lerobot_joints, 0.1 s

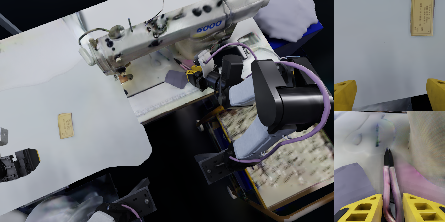R joints -20 107 23 45 -37 -18, 353 -221 14, 78 36 -51, 35 -93 -12, 21. L joints 41 90 71 -61 14 50, 264 375 144, 29 -7 -95, -18 -98 2, 73. Camera 106 -7 704, 20 -9 -98, -41 -91 0
{"right_j1.pos": -19.6, "right_j2.pos": 107.3, "right_j3.pos": 22.9, "right_j4.pos": 44.6, "right_j5.pos": -37.0, "right_j6.pos": -18.4, "right_grip.pos": 22, "left_j1.pos": 40.6, "left_j2.pos": 90.1, "left_j3.pos": 71.5, "left_j4.pos": -60.9, "left_j5.pos": 13.9, "left_j6.pos": 49.7, "left_grip.pos": 78}

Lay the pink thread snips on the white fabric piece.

{"right_j1.pos": -18.5, "right_j2.pos": 94.3, "right_j3.pos": 19.4, "right_j4.pos": 37.7, "right_j5.pos": -35.7, "right_j6.pos": -17.6, "right_grip.pos": 17, "left_j1.pos": 40.6, "left_j2.pos": 90.1, "left_j3.pos": 71.5, "left_j4.pos": -60.9, "left_j5.pos": 13.9, "left_j6.pos": 49.7, "left_grip.pos": 78}
